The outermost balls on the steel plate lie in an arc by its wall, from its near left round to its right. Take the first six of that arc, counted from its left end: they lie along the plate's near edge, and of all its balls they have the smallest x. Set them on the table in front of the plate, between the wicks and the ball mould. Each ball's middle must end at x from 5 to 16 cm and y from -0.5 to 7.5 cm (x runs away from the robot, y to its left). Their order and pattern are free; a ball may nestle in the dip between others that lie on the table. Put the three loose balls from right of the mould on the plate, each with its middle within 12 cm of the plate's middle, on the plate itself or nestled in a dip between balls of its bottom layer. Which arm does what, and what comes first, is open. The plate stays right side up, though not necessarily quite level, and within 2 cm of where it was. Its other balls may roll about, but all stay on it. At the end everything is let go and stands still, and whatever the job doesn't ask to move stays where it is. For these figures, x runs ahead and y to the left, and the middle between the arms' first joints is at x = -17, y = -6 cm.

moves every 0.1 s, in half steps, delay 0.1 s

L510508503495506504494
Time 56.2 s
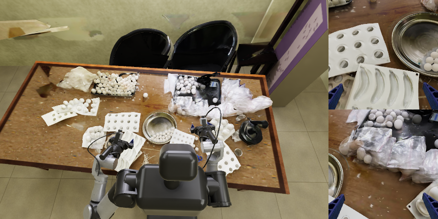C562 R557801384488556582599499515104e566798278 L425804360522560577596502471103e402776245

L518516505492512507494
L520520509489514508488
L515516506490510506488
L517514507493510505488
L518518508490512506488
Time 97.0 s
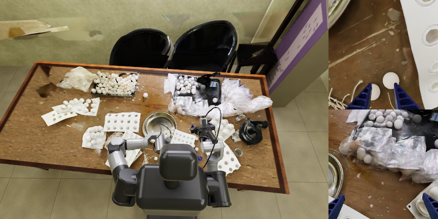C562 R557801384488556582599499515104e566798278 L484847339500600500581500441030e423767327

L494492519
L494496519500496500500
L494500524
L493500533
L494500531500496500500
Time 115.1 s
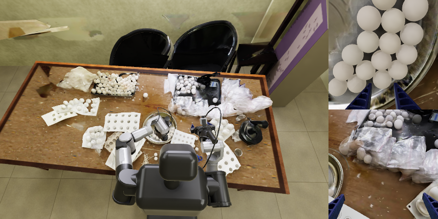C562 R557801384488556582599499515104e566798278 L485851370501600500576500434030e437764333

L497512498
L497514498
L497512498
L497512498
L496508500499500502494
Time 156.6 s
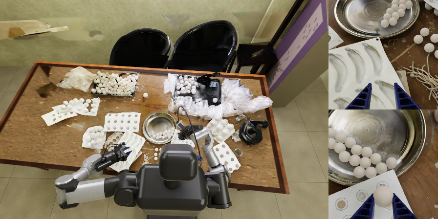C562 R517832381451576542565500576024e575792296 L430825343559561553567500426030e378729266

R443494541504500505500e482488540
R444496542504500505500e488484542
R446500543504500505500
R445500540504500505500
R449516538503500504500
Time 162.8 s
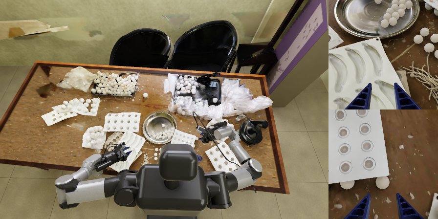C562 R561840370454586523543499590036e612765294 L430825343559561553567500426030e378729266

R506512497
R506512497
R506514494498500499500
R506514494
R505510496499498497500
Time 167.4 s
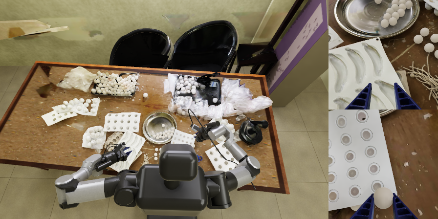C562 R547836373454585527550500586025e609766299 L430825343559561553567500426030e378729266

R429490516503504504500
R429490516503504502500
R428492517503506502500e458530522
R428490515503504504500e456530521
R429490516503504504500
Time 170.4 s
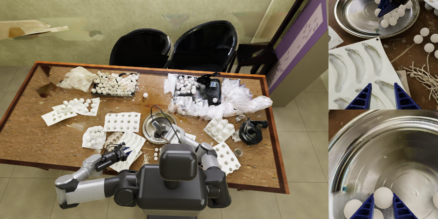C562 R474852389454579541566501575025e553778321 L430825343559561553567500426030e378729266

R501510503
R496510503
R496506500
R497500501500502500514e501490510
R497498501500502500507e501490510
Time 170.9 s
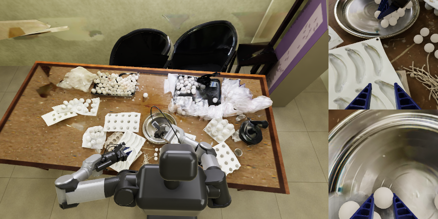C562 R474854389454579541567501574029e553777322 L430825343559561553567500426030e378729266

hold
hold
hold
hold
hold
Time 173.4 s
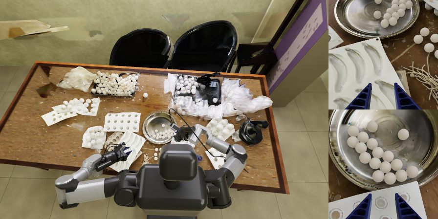C562 R516833372448579532551500586033e601765311 L430825343559561553567500426030e378729266

R567508471498492499500
R566508473498492499500e544486458
R567506475500492500500e541486454
R568508472499494502500
R569508475500494500500
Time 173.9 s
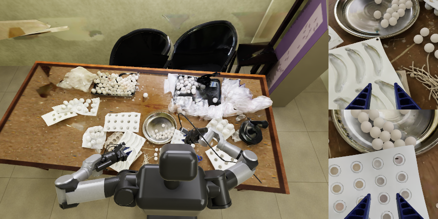C562 R530834366445579527545500589036e611760302 L430825343559561553567500426030e378729266

R567508474499494497500
R567508474498494499500
R567508474500492500500
R568512476501494498500
R560512479499496497500
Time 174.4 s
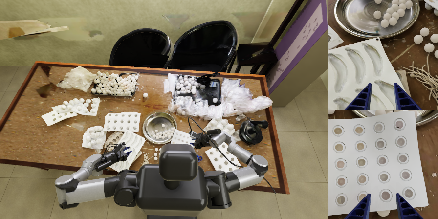C562 R548837358444580523537500593036e619753293 L430825343559561553567500426030e378729266

R550512480498496499500
R543510485
R533508491500500500500
R519512495500498500500
R513518498
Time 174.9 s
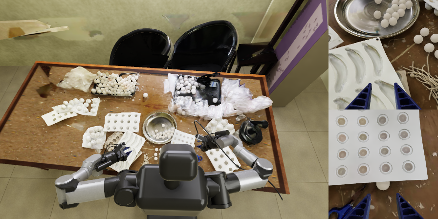C562 R555839356443579521535500594036e621750289 L430825343559561553567500426030e378729266

R509518496498498499500
R507516495
R505514496e495518493
R505514496500498500500e496518491
R506512497
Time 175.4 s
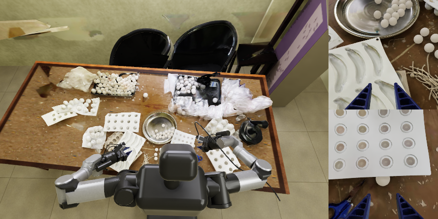C562 R556842355443580520533500594036e620753289 L430825343559561553567500426030e378729266

R508512498
R505510498
R503504499
hold
hold
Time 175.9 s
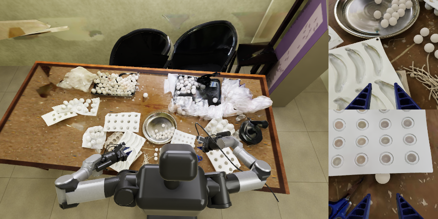C562 R557844355443580520533500594036e619755289 L430825343559561553567500426030e378729266

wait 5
R492514502500498500495
R481528505500498500495
R476534507
R479528509
R484522507
R490516506
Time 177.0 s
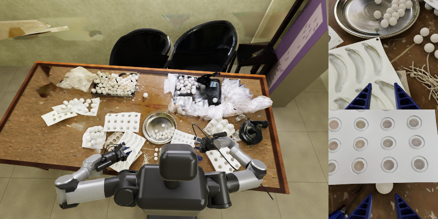C562 R552851356443580519532500595032e617760290 L430825343559561553567500426030e378729266

R490512506
R492510507
R493510505
R494510503
R492510502
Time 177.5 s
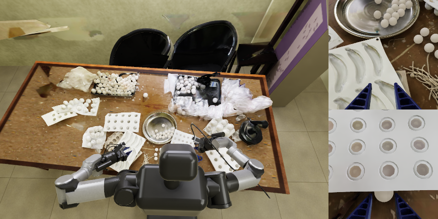C562 R550853357443580519532500595032e615763292 L430825343559561553567500426030e378729266

R493510505
R495506504
R498502503501500498494
R499500502501500498494
R497500501500500500488
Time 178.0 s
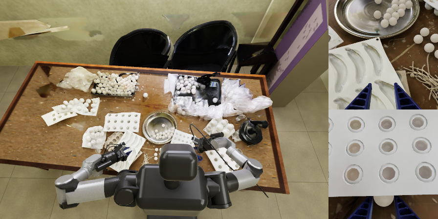C562 R549855357443580519533500595026e614764292 L430825343559561553567500426030e378729266

R499500502500500500488
R501500503500500500488
R499500502500500500494
R500500500500500500494
R500500500500500500494
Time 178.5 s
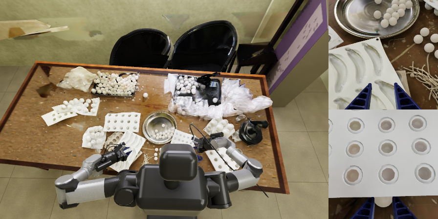C562 R550855357443580520533500594024e615763292 L430825343559561553567500426030e378729266

R500500500500500500504
R517492494
R537486487
R545456486
R537428487500504500500
R494420510502508501500
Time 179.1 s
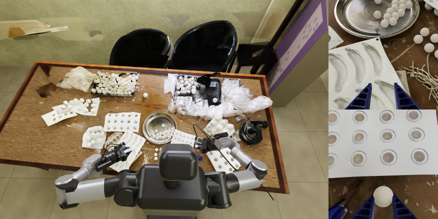C562 R557846355444580520534500594024e617758290 L430825343559561553567500426030e378729266

R452430524500512500500
R431452533502510501500
R434474532503508502500e480528528
R437488527501506503500e475538525
R437486531502508501500
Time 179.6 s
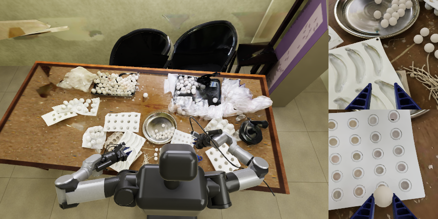C562 R543836362446580526543501590024e616757295 L430825343559561553567500426030e378729266

R437488536502508501500
R435490530501506503500
R440492533500508500500
R439492532500510500500
R440492530502508501500
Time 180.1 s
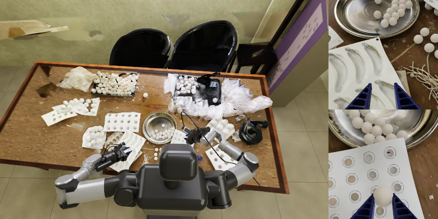C562 R528834371448580531551500586024e607765304 L430825343559561553567500426030e378729266

R441492531500508500500
R438492534500510500500
R440492533502508501500
R442494530500508500500
R440492533500510500500
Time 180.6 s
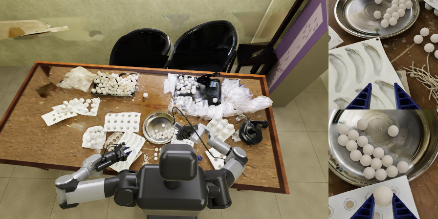C562 R512832379451579535558500581024e594770313 L430825343559561553567500426030e378729266

R440492530502508501500e440522526
R443496532500508500500e436520524
R439498535499510502500
R442496534500510500500
R448518528500508500500
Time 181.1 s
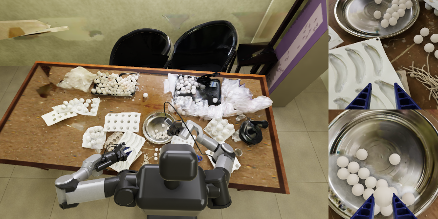C562 R497831387453579539564500576024e579774320 L430825343559561553567500426030e378729266

R449534529
R457540524498504499500
R469548522
R481554514
R491554509
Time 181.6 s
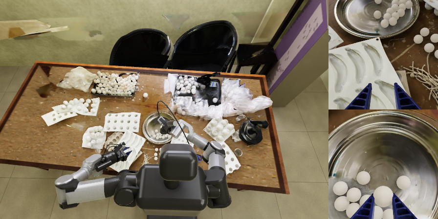C562 R486842392454579541566500575024e565776322 L430825343559561553567500426030e378729266

R490542506
R493534505
R495528504
R497522505
R498518503
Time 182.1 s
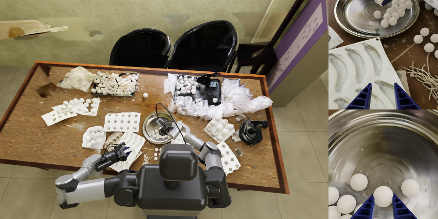C562 R484850393454579541566500575024e560777322 L430825343559561553567500426030e378729266

R498514503
R497512501e500492509
R497512501e501490510
R503512504
R501512503
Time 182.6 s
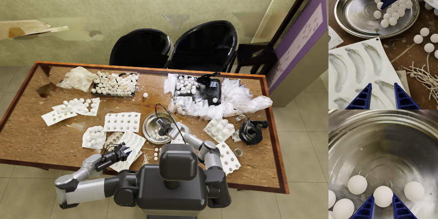C562 R484853394454579541567500575024e559776323 L430825343559561553567500426030e378729266

R497506501
R500502500500500500514
R502502501500500500508
hold
hold
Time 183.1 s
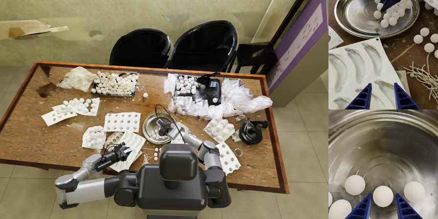C562 R483854394454579541566500575033e558776323 L430825343559561553567500426030e378729266

hold
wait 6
R505482496
R510464490
R517440486
R521426482
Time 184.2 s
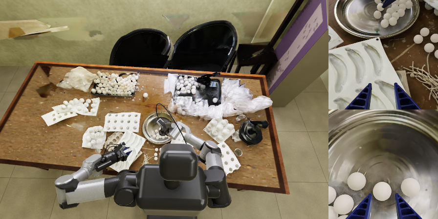C562 R486848392455580540567500574033e563775323 L430825343559561553567500426030e378729266

R523416483
R523414479
R520422481
R515432485
R507460492
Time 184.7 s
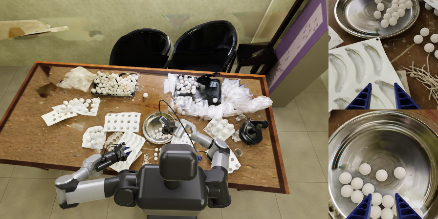C562 R492829388455579540567500575033e574771324 L430825343559561553567500426030e378729266

R501484498
hold
hold
hold
hold
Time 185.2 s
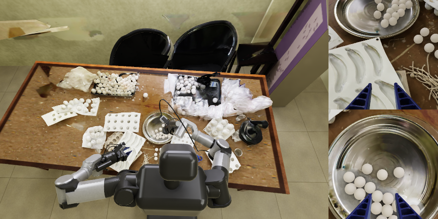C562 R492827388454579541566500575033e576770324 L430825343559561553567500426030e378729266

hold
hold
hold
hold
hold
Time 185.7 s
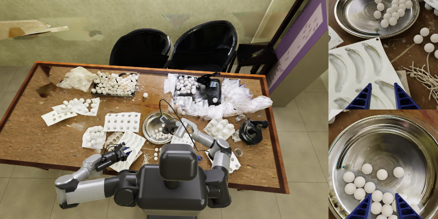C562 R492826388454579541566500575033e576770324 L430825343559561553567500426030e378729266

hold
hold
hold
hold
hold
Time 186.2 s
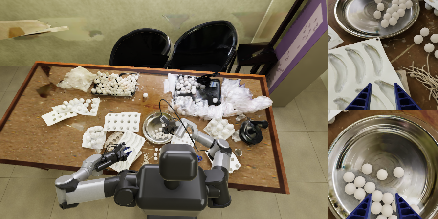C562 R492826388454579541566500575033e576770324 L430825343559561553567500426030e378729266

done
